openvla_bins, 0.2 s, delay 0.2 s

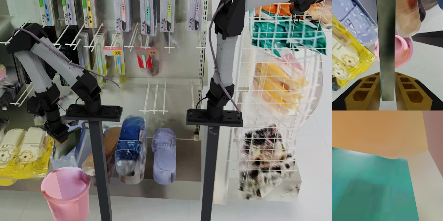R 472 -372 1593, 5 -4 100, 100 1 -5, 94. L -454 127 1765, 2 73 68, 77 43 -48, 18. Camera 1418, 0 -82 -57

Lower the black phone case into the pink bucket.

128 128 128 128 128 128 255 126 145 129 126 117 116 0
